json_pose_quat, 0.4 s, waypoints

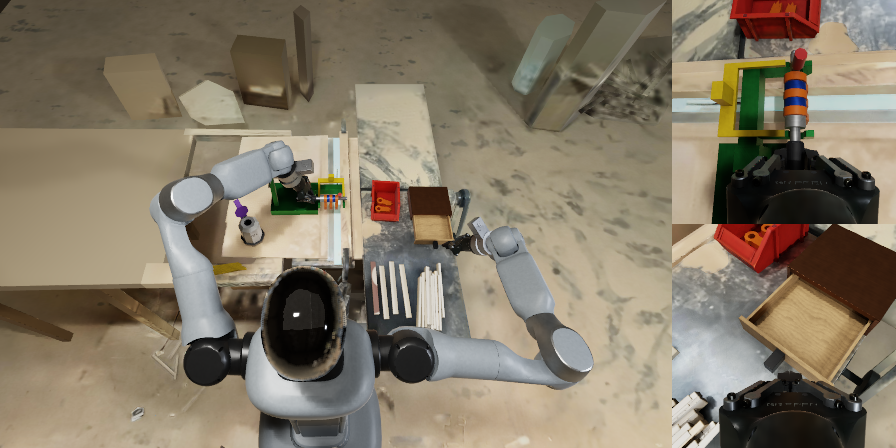R 445 -465 26, 42 32 -85, 61 -79 0, 0. L 599 15 100, 14 -34 -93, -99 -1 -14, 20. Camera -161 -40 1215, 51 -2 -86, -2 -100 2
{"right": {"position": [0.445, -0.465, 0.026], "rotation": [0.088, -0.911, -0.308, -0.259], "gripper": 0.000}, "left": {"position": [0.599, 0.015, 0.100], "rotation": [0.071, 0.689, -0.701, 0.171], "gripper": 0.020}}

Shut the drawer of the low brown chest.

{"right": {"position": [0.465, -0.465, 0.026], "rotation": [0.087, -0.911, -0.308, -0.261]}, "left": {"position": [0.597, 0.015, 0.098], "rotation": [0.103, 0.696, -0.697, 0.142], "gripper": 0.000}}
